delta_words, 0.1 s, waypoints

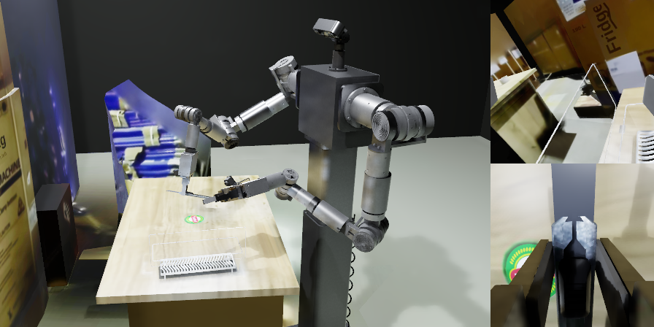R -238 783 1823, -16 96 -21, 6 22 97, 21. L -96 625 1394, -82 2 -58, -51 44 74, 79. Camera 867, 0 34 94, 100 0 0

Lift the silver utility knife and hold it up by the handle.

R left 37 up 11 near 99 tipnear 8 cw 16 tipleft 3 close 21 L away 1 tipaway 0 open 1
